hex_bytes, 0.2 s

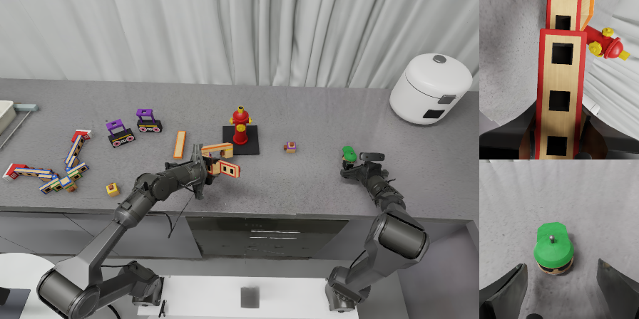R 422 834 538, -5 49 87, 100 5 3, 72. L -69 691 436, 57 55 61, 0 -74 67, 31. Camera 870, 0 83 55, 100 0 0

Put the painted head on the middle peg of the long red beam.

7FA7FF8708247EF7F0443800800800800800800FFF
